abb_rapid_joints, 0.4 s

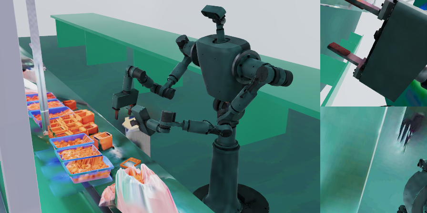R joints 158 -111 63 65 -2 -125 -79, 585 -256 123, 9 -21 -97, -94 -33 -1, 86. L joints -116 -122 107 -76 -56 59 -36, 592 -108 176, 18 -98 -4, 38 3 92, 86. Base. Camera 1253 1537 868, -42 -84 -34, -89 45 0
T_ROB_R: MoveAbsJ [157.7,-111.1,63.5,65.1,-2.4,-125.3,-79.0], vmax, fine, tool0;
T_ROB_R: g_MoveTo 86.0;
T_ROB_L: MoveAbsJ [-116.0,-121.5,106.8,-76.3,-56.0,58.9,-36.3], vmax, fine, tool0;
T_ROB_L: g_MoveTo 86.0;
Set_base [0.0,0.0,0.0];

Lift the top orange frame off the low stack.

Set_base [19.5,-4.3,0.5];
